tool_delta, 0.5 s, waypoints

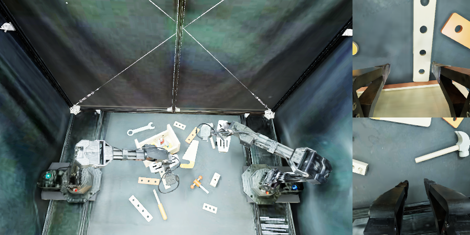R 253 1060 401, -11 99 9, 8 -8 99, 22. L -17 1194 305, -2 100 0, -93 -1 -37, 58. Camera 1227, 4 89 45, 100 -4 0

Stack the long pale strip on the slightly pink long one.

R500500500500500500501 L519522508502500499501
